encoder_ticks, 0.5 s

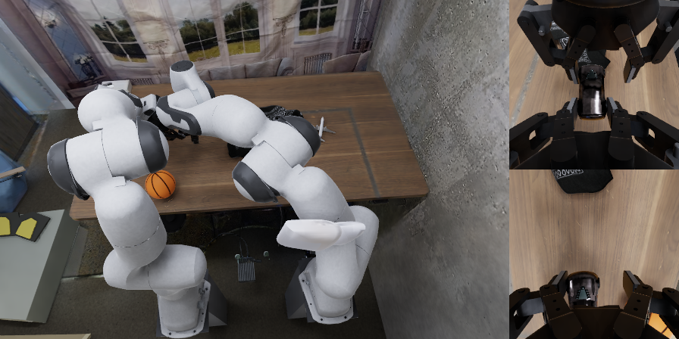R joints 56 33 -23 -90 18 121 68, 543 187 183, -2 6 -100, -100 -8 2, 64. L joints -5 14 19 -121 -52 115 86, 552 245 194, 7 -66 -75, -100 -9 -2, 34. Camera -200 2 1129, 51 -3 -86, -8 -100 -1
2687,2428,1790,1026,2258,3424,2822,64,1991,2203,2269,666,1461,3356,3026,34

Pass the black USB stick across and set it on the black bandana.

2685,2429,1791,1036,2259,3426,2821,64,1989,2202,2269,656,1466,3358,3025,0
